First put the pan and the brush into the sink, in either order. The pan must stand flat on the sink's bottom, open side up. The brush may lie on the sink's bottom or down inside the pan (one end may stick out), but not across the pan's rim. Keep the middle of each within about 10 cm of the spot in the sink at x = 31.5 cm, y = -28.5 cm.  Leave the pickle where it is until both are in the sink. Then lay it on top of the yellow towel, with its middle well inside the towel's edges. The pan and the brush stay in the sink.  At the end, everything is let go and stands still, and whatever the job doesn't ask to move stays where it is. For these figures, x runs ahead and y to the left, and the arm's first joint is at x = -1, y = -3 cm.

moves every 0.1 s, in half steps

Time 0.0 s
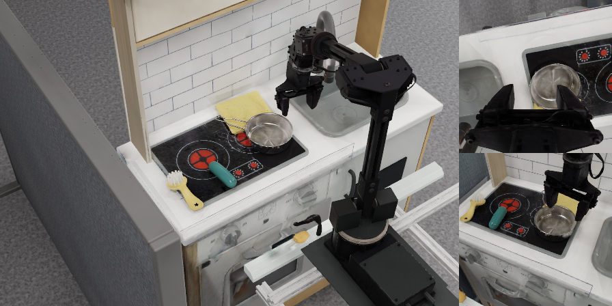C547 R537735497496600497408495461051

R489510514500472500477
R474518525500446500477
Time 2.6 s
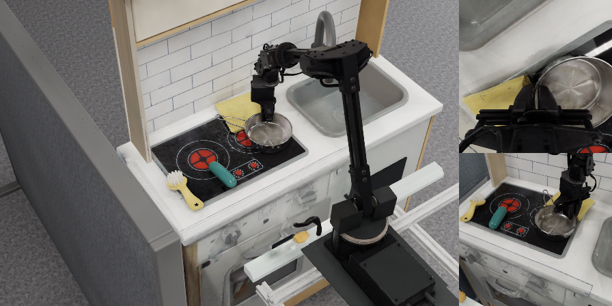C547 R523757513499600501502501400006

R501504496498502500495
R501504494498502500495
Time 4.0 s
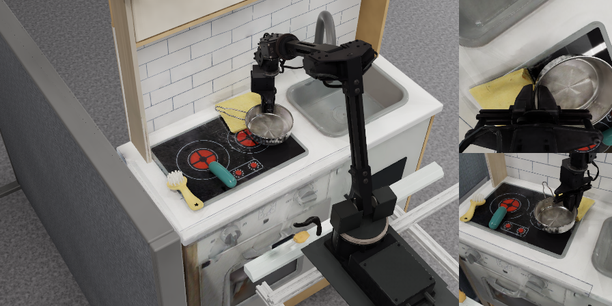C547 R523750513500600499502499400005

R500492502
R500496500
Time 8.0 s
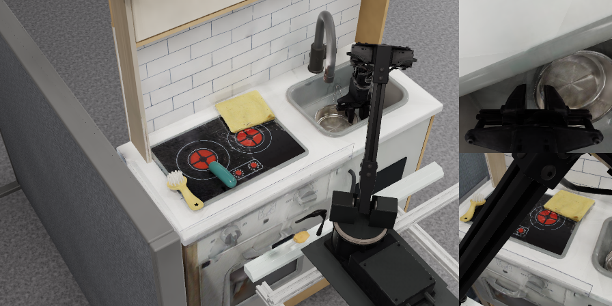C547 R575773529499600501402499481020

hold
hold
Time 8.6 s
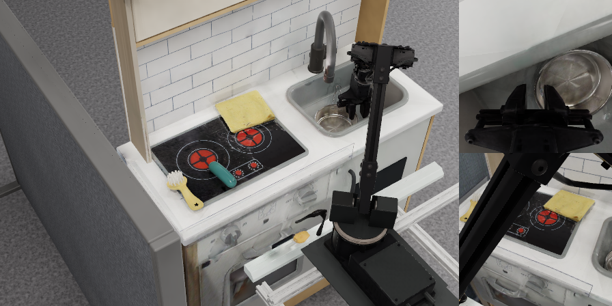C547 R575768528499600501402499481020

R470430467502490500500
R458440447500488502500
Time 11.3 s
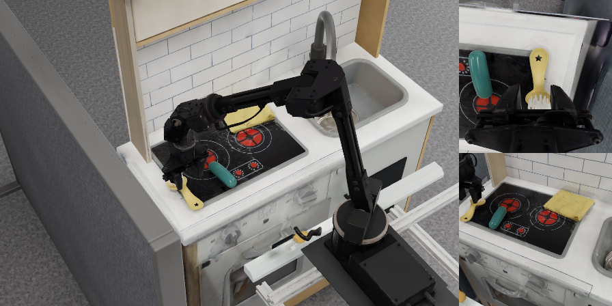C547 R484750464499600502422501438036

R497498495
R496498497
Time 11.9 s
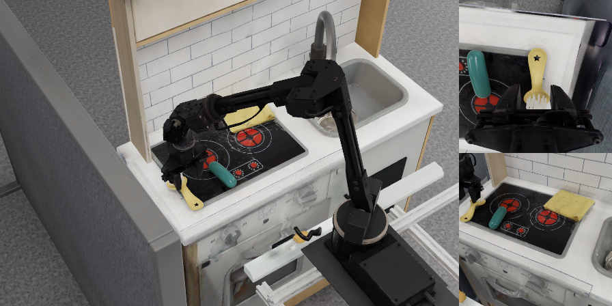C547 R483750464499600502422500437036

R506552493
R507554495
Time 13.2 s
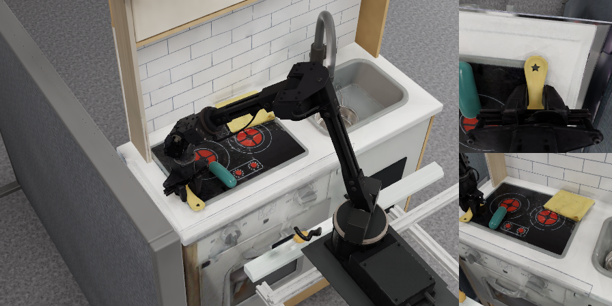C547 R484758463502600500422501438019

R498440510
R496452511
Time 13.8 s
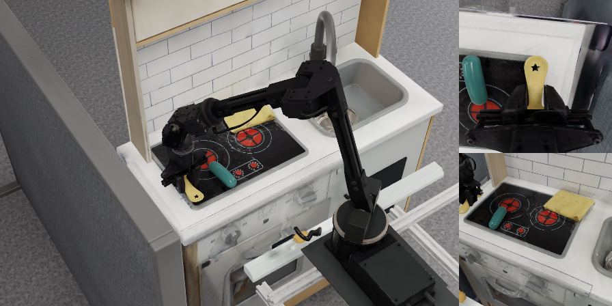C547 R483752463501600500422501438019

R497492504
R498494502
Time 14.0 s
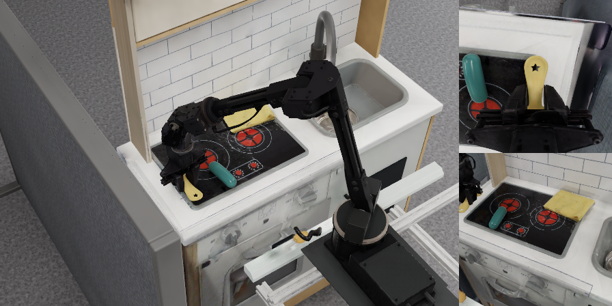C547 R483751463500600500422500438019

hold
hold
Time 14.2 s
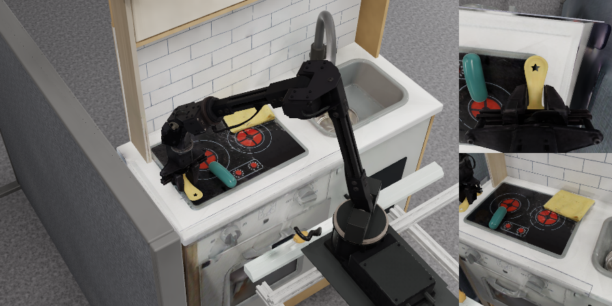C547 R483751463500600500422500438019

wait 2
R524496513500502500490
R548492524500506500490
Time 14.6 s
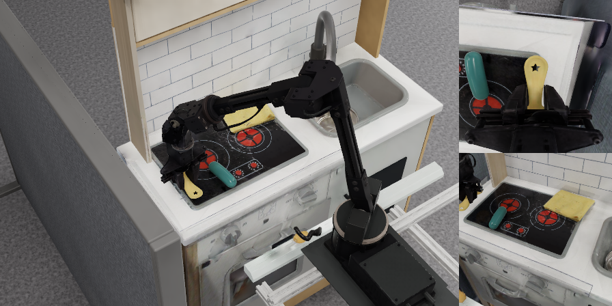C547 R485750464499600501422500438019

R575492542500512502490
R593496556500516500490
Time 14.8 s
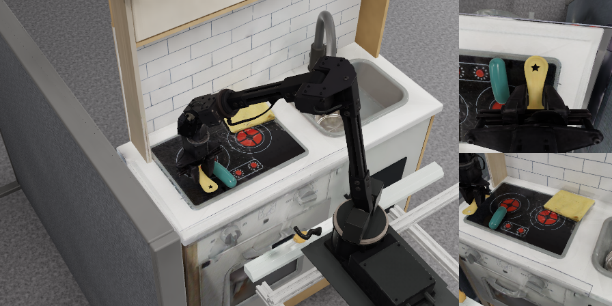C547 R493749467501600500420501440019

R603498566502520500490
R608500571502520502490
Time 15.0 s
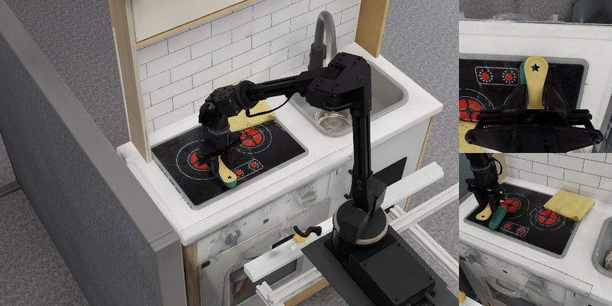C547 R502749473501600500418501443019

R614504572500522502490
R616506573500526502490
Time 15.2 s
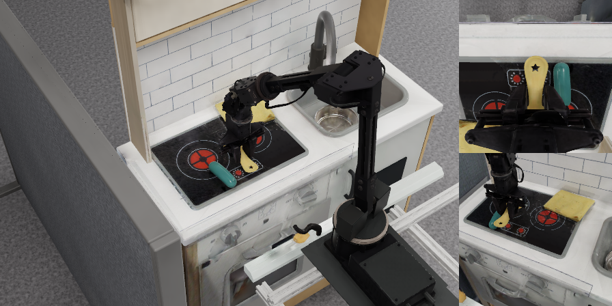C547 R513749480501600500415501447019

R616510571502526502490
R617512567502526500490
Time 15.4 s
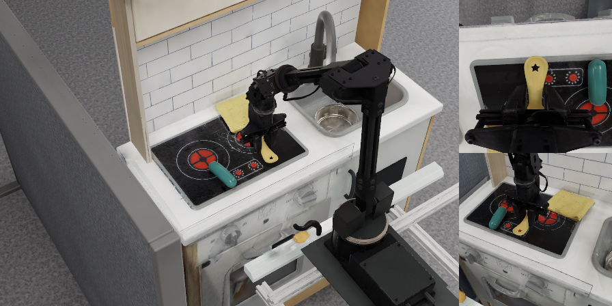C547 R523749487501600501412501452019

R619512569500526500490
R618510573500526500490
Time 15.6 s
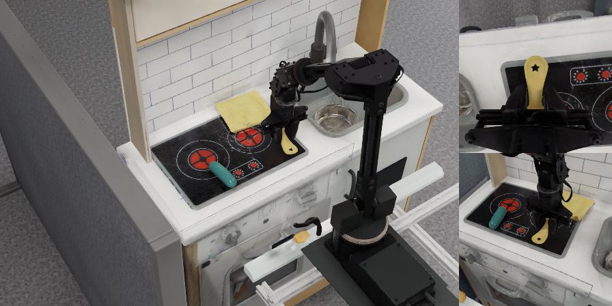C547 R534750493500600500410500457019

R620510571500526500490
R623514568500526500490
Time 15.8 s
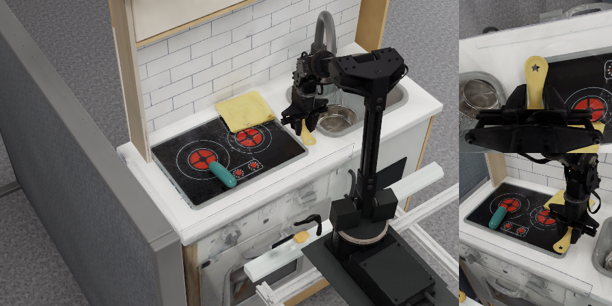C547 R544750500500600501407500463019

R621514566498526500490
R622514564498524500490
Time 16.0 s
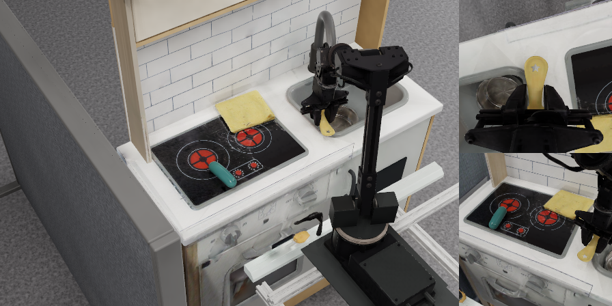C547 R554751507499600502405500470019

R614514564498524502490
R610516563496524501490
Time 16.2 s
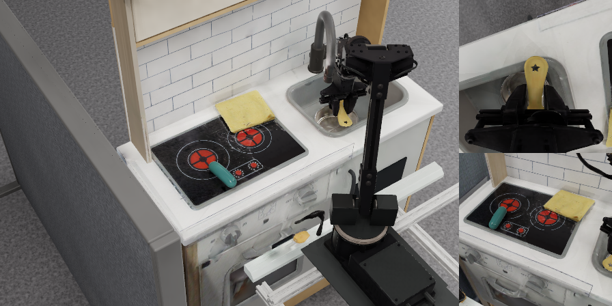C547 R564751514499600503403500476019

R593516566496520499490
R577520563496520501490
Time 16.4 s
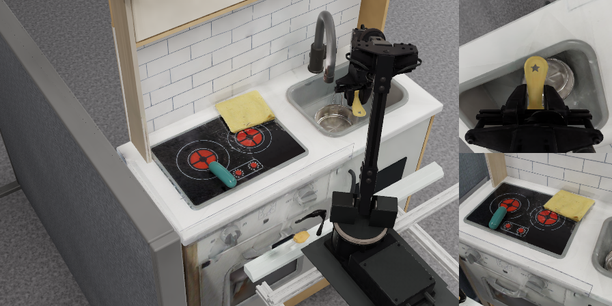C547 R572751521499600503401499483019

R553528560496518499490
R535536558496518499490
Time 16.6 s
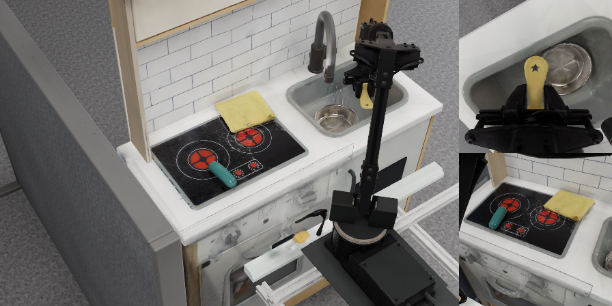C547 R577753528499600503401499489019

R523546548496514499490
R517556536496512499490
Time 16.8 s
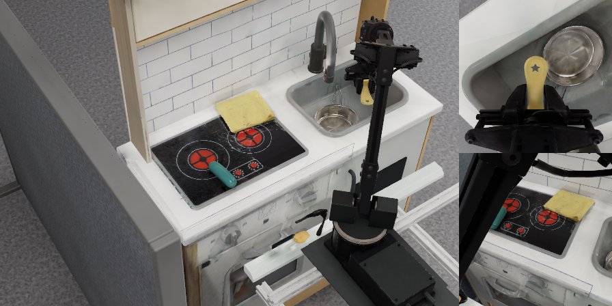C547 R578756533499600503400499493019

R518562522494510499490
R521564517496508499490
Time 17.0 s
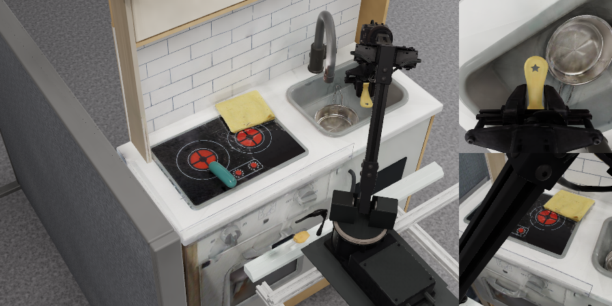C547 R579761536499600502400499496019

R520566510496508499490
R519566506496506499490
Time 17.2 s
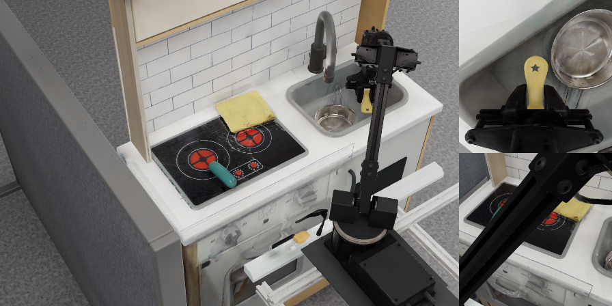C547 R581767537498600500400498498019

R516560503
R512554502500504498490
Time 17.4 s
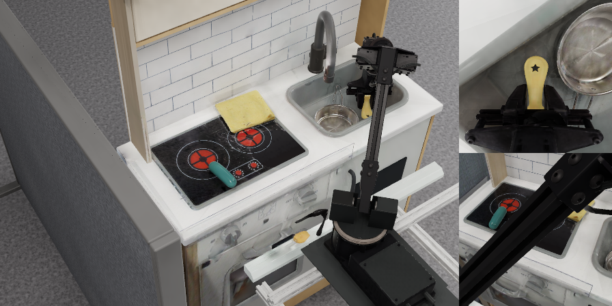C547 R581772537498600500400498499019

R508540500
R507528497
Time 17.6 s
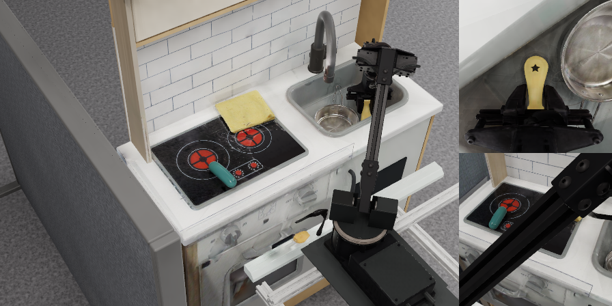C547 R582774537498600500400498500019

R506516499500502500514
R506510499500502500514
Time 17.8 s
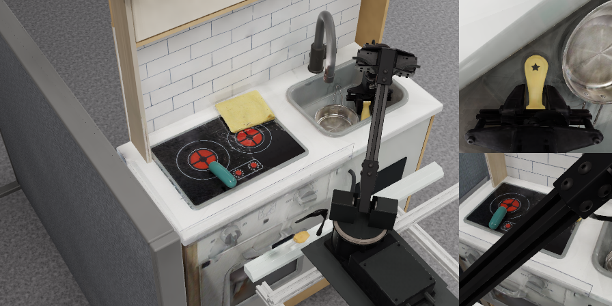C547 R582775537498600500400498500027

R506508499500500498510
R504508499
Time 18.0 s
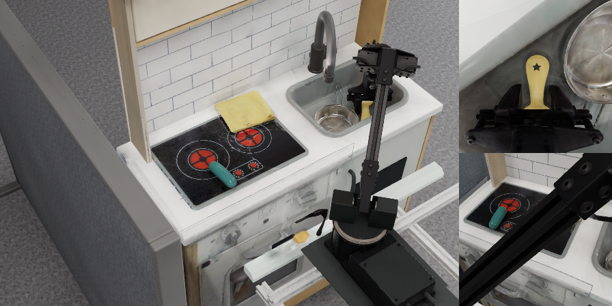C547 R582775537498600500400498501032

R504508499
R502506498
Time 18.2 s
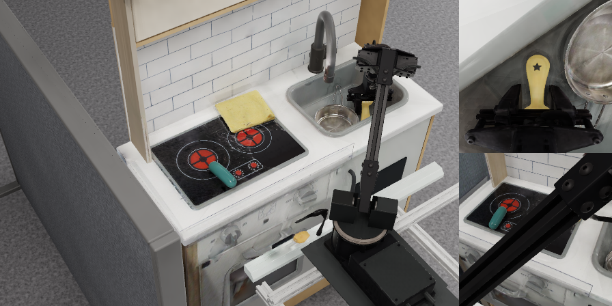C547 R582776537498600501400498500032

R502506498
hold
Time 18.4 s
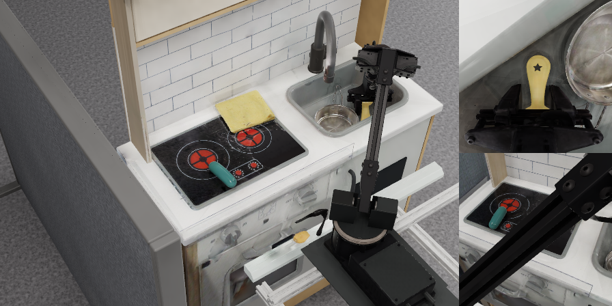C547 R582776537499600500400499500032

hold
hold
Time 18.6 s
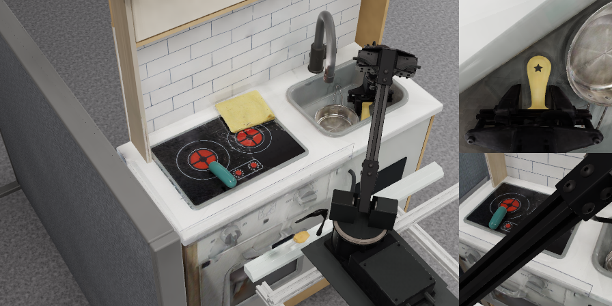C547 R583776537499600501400499500032

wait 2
R496468497
R495438493
R481428482500494500500
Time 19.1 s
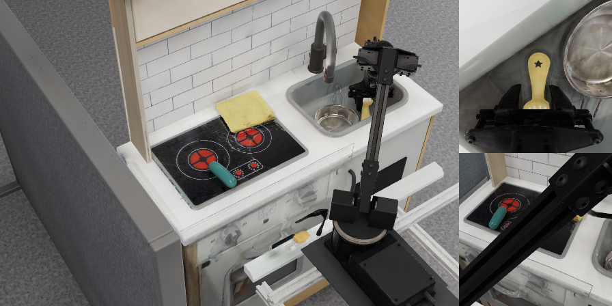C547 R583771537499600502400499500032

R467424471500486500500
R456432446498476500500
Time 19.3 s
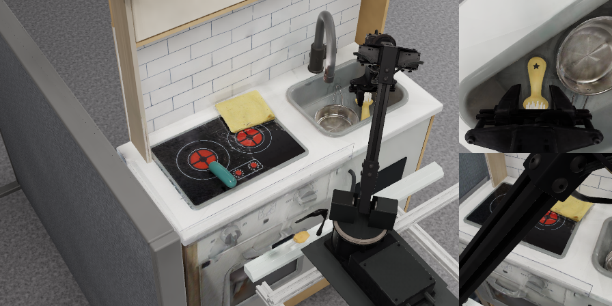C547 R581765533499600501400499497032

R449434430500468500500
R431442419502470500500
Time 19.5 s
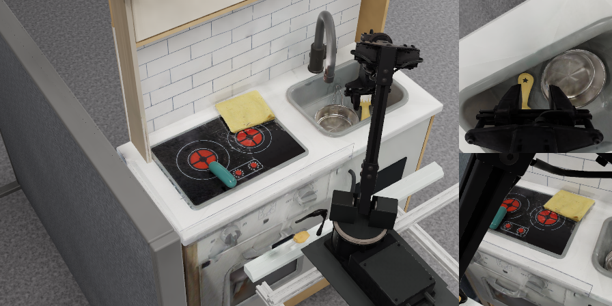C547 R576760524499600498401499487032

R423452417504474501500
R405464417504472501500
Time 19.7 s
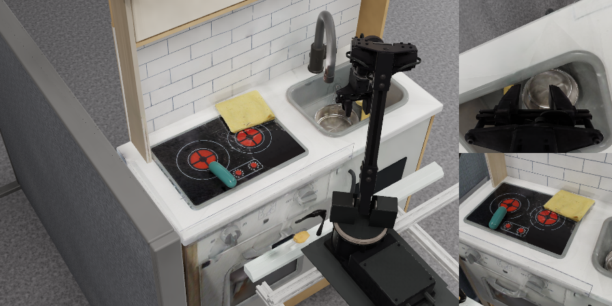C547 R570756516500600498402500479032

R390470420504472501500
R378476426502474502512
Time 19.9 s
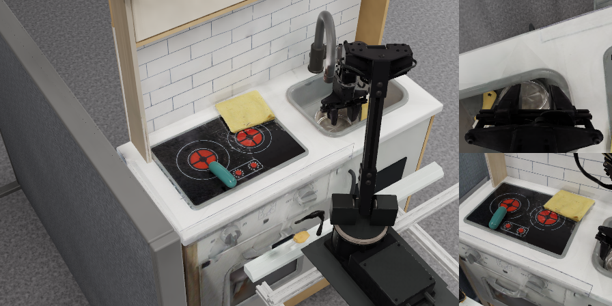C547 R560754508501600499405500470035

R374478429502474502512
R371480431504472503506
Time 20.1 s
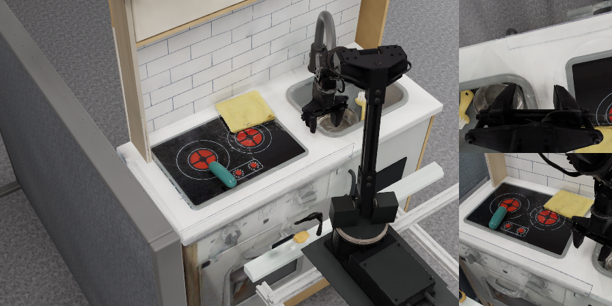C547 R549753502501600499407501463043

R368482428502472502500
R368484426502472502500
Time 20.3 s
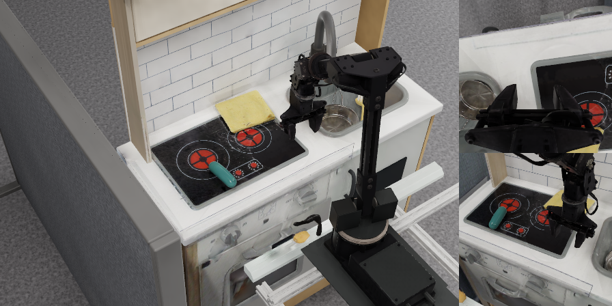C547 R538751496502600500410502457044

R369486420500470502500
R369488420498470502500
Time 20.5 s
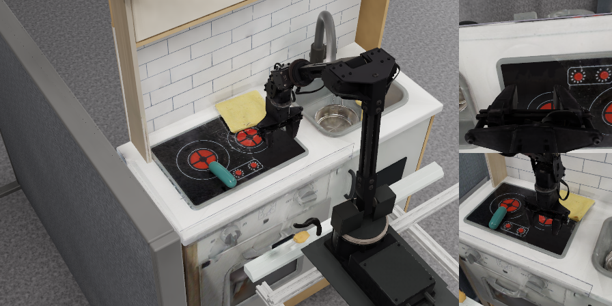C547 R526750490501600502413502450044

R371490423500470502500
R386494428498472502500
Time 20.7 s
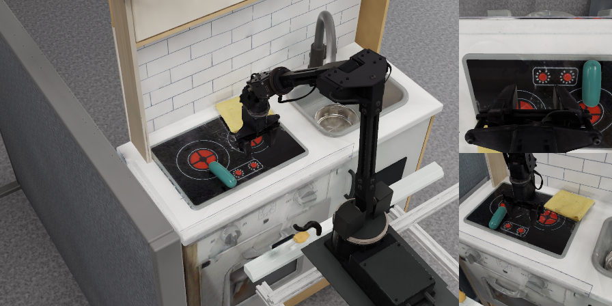C547 R515749484500600503417502444044

R401496433496476501500
R425506446496482501500
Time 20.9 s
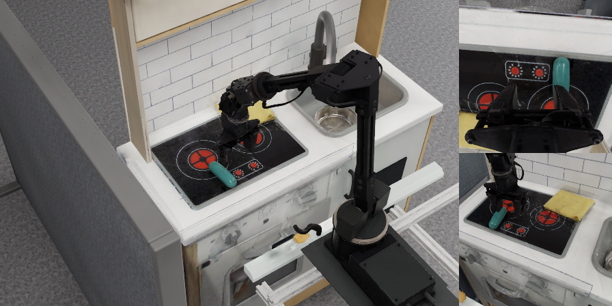C547 R506749479500600503421502438044

R441514457496486501500
R467510473496494499500
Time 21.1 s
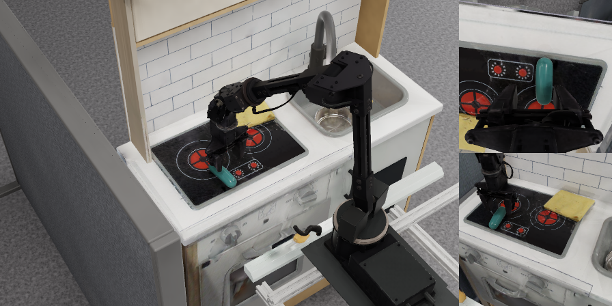C547 R502750476500600502424502435044

R483502484
R492500490
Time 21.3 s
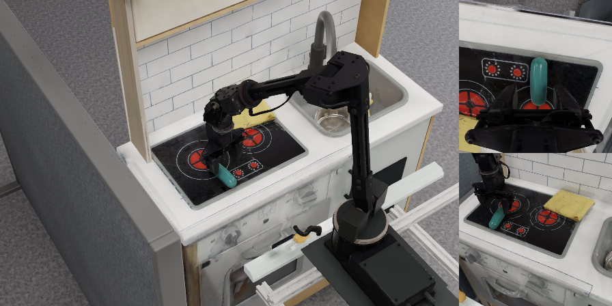C547 R501751475500600502424502435044

R495498493
R495500493
R495500493
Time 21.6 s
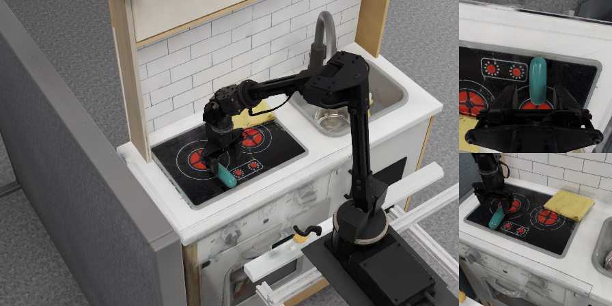C547 R501751475500600502424501435044

R497498495
R499498496
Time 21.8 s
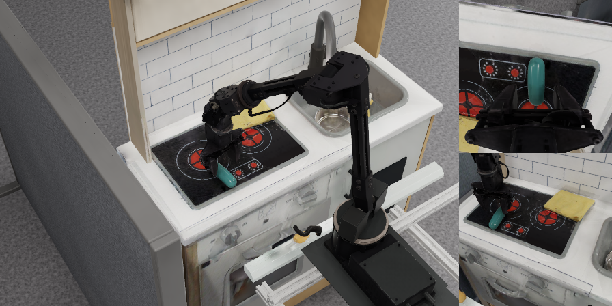C547 R501751475500600502424501435044

hold
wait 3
R505520497
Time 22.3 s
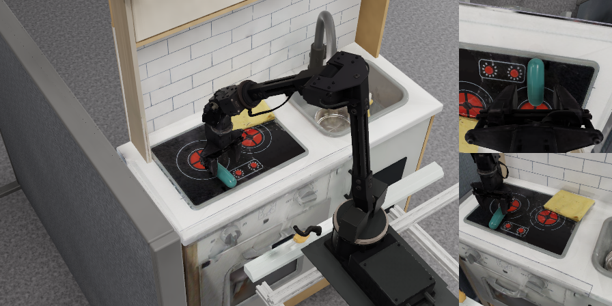C547 R501751475500600501424501435044

R509538496
R507544495
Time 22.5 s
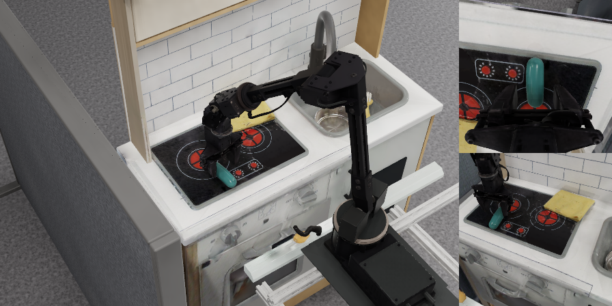C547 R500754475499600502424500435044

R507542495
R505530497500498500493
